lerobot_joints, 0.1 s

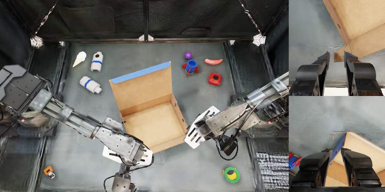R joints 27 -2 30 -16 68 -105, -75 -183 113, 28 1 -96, -71 67 -20, 15. L joints -25 29 -14 3 87 73, -170 64 110, 13 18 -98, -14 -97 -19, 24. Camera -295 -15 828, 43 2 -90, 1 -100 -2
{"right_j1.pos": 26.6, "right_j2.pos": -2.4, "right_j3.pos": 30.3, "right_j4.pos": -16.1, "right_j5.pos": 68.5, "right_j6.pos": -104.6, "right_grip.pos": 25, "left_j1.pos": -24.7, "left_j2.pos": 28.8, "left_j3.pos": -13.9, "left_j4.pos": 2.6, "left_j5.pos": 87.0, "left_j6.pos": 72.6, "left_grip.pos": 39}

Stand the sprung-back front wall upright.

{"right_j1.pos": 28.1, "right_j2.pos": -2.9, "right_j3.pos": 31.6, "right_j4.pos": -17.8, "right_j5.pos": 66.7, "right_j6.pos": -93.5, "right_grip.pos": 26, "left_j1.pos": -23.9, "left_j2.pos": 27.3, "left_j3.pos": -11.2, "left_j4.pos": 1.9, "left_j5.pos": 83.9, "left_j6.pos": 63.4, "left_grip.pos": 49}
